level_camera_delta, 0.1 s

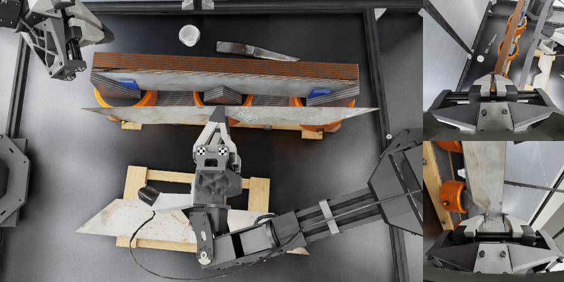R 7 580 195, 5 2 100, -15 -99 3, 43. L -176 541 323, 61 75 24, 28 8 -96, 0. Camera 805, -1 97 26, 100 1 0

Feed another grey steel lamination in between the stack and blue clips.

R499493521512500514487 L500500500
